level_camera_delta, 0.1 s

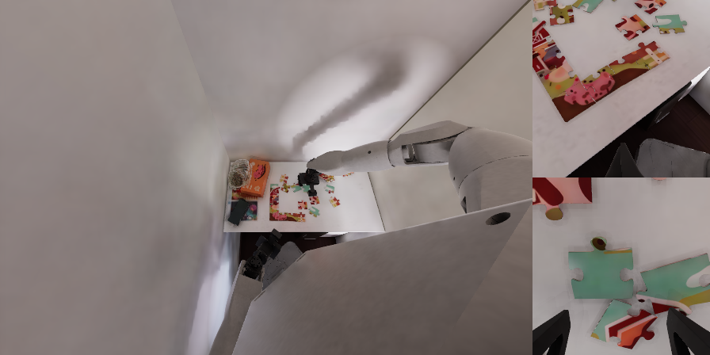R 235 931 407, 1 100 1, -100 1 -7, 64. L 44 847 104, 47 63 62, 79 1 -61, 0. Base. Head -38 65. Camera 983, 0 90 44, 100 0 0

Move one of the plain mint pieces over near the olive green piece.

R516514485498498498501 L500500500500500500500 B500500500
